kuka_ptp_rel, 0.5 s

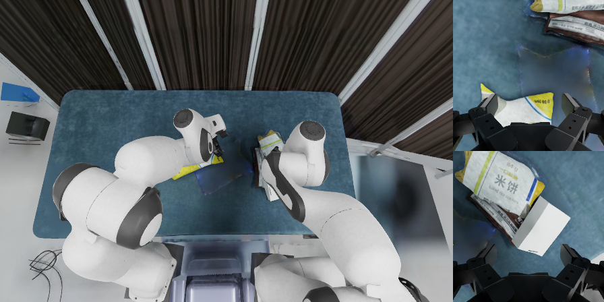R joints 12 -22 -10 -156 -4 134 -7, 379 -232 199, -1 1 -100, -54 -84 -1, 85. L joints -12 8 -11 -142 -38 163 29, 490 38 125, 18 -30 -94, -89 -46 -2, 85. Camera 46 -21 1168, 37 2 -93, 9 -100 2

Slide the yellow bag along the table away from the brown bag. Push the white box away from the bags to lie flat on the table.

R: PTP_REL {A1 2.98, A2 5.76, A3 -2.23, A4 1.19, A5 0.34, A6 4.70, A7 -13.75}
L: PTP_REL {A1 1.93, A2 9.08, A3 -3.65, A4 4.48, A5 -5.54, A6 5.18, A7 5.39}
